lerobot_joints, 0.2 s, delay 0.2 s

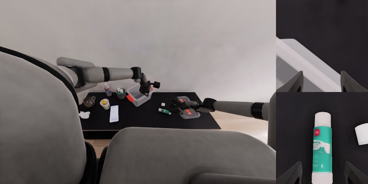R joints -42 68 -75 -97 30 -4 -30, 414 -198 68, 20 62 -76, 95 -30 1, 46. L joints -63 32 -73 -97 10 33 -52, 494 -3 164, 2 -32 -95, -97 22 -9, 40. Torso joints 280. Base. Camera 61 60 623, 70 2 -72, 4 -100 0
{"right_j1.pos": -42.2, "right_j2.pos": 68.3, "right_j3.pos": -75.1, "right_j4.pos": -96.8, "right_j5.pos": 29.8, "right_j6.pos": -4.0, "right_j7.pos": -30.5, "right_grip.pos": 51, "left_j1.pos": -62.7, "left_j2.pos": 31.8, "left_j3.pos": -73.0, "left_j4.pos": -96.7, "left_j5.pos": 9.7, "left_j6.pos": 32.8, "left_j7.pos": -51.6, "left_grip.pos": 44, "t1.pos": 280.0, "forward.pos": 0.0, "left.pos": 0.0, "turn_left.pos": 0.0}

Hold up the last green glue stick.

{"right_j1.pos": -42.3, "right_j2.pos": 68.5, "right_j3.pos": -75.3, "right_j4.pos": -96.8, "right_j5.pos": 30.1, "right_j6.pos": -3.5, "right_j7.pos": -30.5, "right_grip.pos": 51, "left_j1.pos": -62.6, "left_j2.pos": 31.8, "left_j3.pos": -73.0, "left_j4.pos": -96.6, "left_j5.pos": 9.9, "left_j6.pos": 32.5, "left_j7.pos": -51.6, "left_grip.pos": 45, "t1.pos": 280.0, "forward.pos": 0.0, "left.pos": 0.0, "turn_left.pos": 0.0}
